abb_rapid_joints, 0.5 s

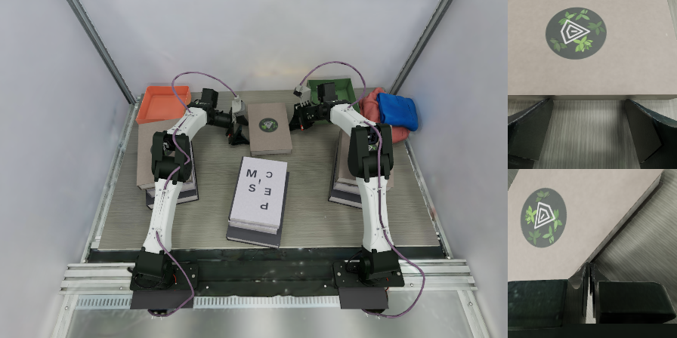R joints 8 146 118 -24 -42 -13, 564 -120 25, 36 72 -59, 67 -64 -37, 0. L joints -12 155 132 -39 62 59, 543 59 24, 4 -91 -40, -100 -5 1, 92. Camera -112 24 853, 50 1 -87, -1 -100 -2
T_ROB_R: MoveAbsJ [7.9,145.8,118.0,-24.4,-41.5,-13.3], vmax, fine, tool0;
T_ROB_R: g_MoveTo 0.0;
T_ROB_L: MoveAbsJ [-11.9,155.1,132.2,-39.5,62.1,59.4], vmax, fine, tool0;
T_ROB_L: g_MoveTo 92.1;

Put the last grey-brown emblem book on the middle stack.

T_ROB_R: MoveAbsJ [9.8,123.2,100.7,-12.8,-56.9,-9.3], vmax, fine, tool0;
T_ROB_R: g_MoveTo 0.2;
T_ROB_L: MoveAbsJ [-13.9,133.9,125.0,-49.6,73.0,62.5], vmax, fine, tool0;
T_ROB_L: g_MoveTo 92.2;
